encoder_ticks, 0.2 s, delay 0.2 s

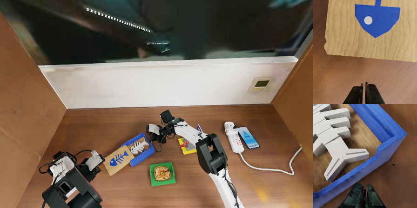R joints 29 143 116 -37 -39 -53, 439 123 54, -2 71 -70, 100 3 0, 0. L joints 47 97 61 -57 29 98, 243 397 81, 33 -37 -87, -75 -66 -1, 0. Camera -49 68 882, 69 2 -72, 0 -100 -3
2380,3672,3369,1622,1608,1451,0,2584,3149,2739,1397,2382,3162,0

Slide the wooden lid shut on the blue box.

2384,3663,3354,1626,1617,1455,0,2574,3162,2714,1430,2383,3152,0
